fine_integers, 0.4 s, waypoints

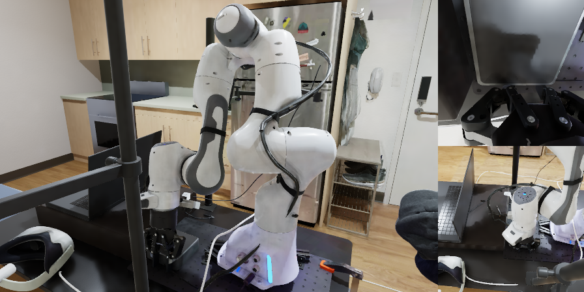R 282 123 21, -8 23 -97, -100 2 9, 45. Camera -149 623 574, 43 -85 -30, -89 -45 0
28187,12268,2055,-20974,21677,3424,4452

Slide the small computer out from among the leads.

28234,9735,1645,-21279,21825,3493,4425
